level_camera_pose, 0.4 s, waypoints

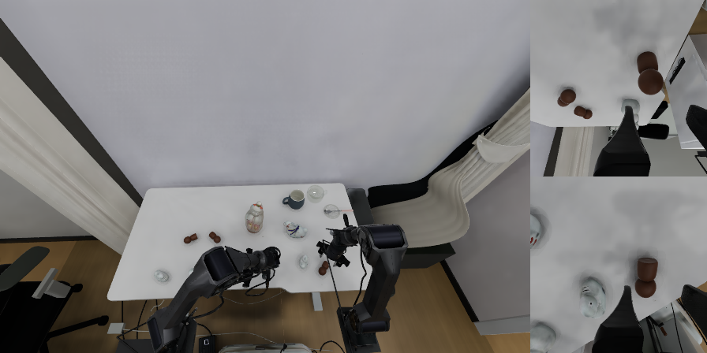R 287 970 312, -3 100 -3, 79 0 -62, 56. L -106 949 260, -60 80 4, -5 2 -100, 59. Camera 1057, 0 78 63, 100 -1 0
R572742328497600497579500438056 L474737315440580504495502400059

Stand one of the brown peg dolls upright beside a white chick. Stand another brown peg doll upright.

R572742328497600499577502436066 L473736315440580504495502400066
